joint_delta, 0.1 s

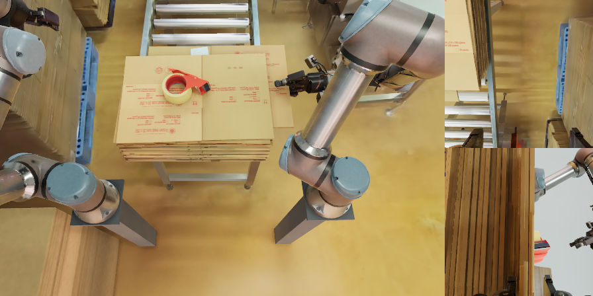R joints 57 -65 120 -56 -38 -91, 387 -242 978, -9 100 -1, -4 0 100, 31. L joints 73 -126 112 -103 -82 -15, 379 463 1274, 49 0 -87, 0 100 0, 88. Camera -287 -17 1898, 42 -2 -91, -2 -100 1

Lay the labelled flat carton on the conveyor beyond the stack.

R502474502504501518469
